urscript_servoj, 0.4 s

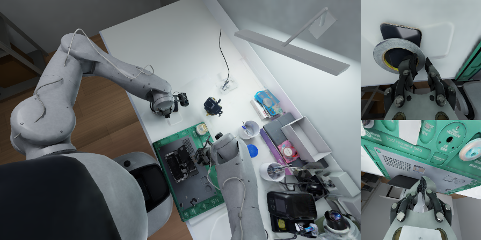R joints 5 -86 -30 -66 46 38 62, 357 10 82, -31 9 -95, 20 -97 -16, 0. L joints 33 -28 -7 -103 10 30 -59, 316 307 23, 0 1 -100, -17 -98 -1, 18. Camera 251 9 911, 13 25 -96, 89 -45 0
servoj([0.0855, -1.4947, -0.5184, -1.1576, 0.7956, 0.6587, 1.0774]) # right
rq_move(255) # right
servoj([0.5825, -0.4853, -0.1241, -1.7953, 0.1665, 0.5257, -1.0352]) # left
rq_move(217) # left

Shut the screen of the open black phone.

servoj([0.0876, -1.4857, -0.5155, -1.1852, 0.8020, 0.6747, 1.0613]) # right
servoj([0.5578, -0.4643, -0.1335, -1.8247, 0.1627, 0.5319, -1.0677]) # left
rq_move(255) # left
